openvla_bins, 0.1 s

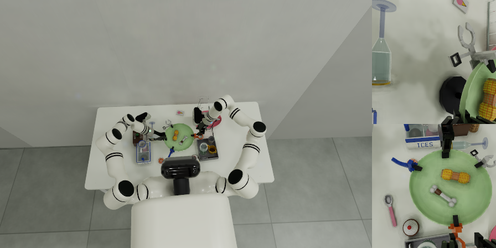R 76 41 1374, -32 44 84, -2 -89 45, 33. L -135 95 1444, 56 34 76, 83 -33 -46, 6. Camera 1438, -1 -46 -89

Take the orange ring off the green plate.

125 132 134 128 128 127 128 128 128 128 128 128 128 0
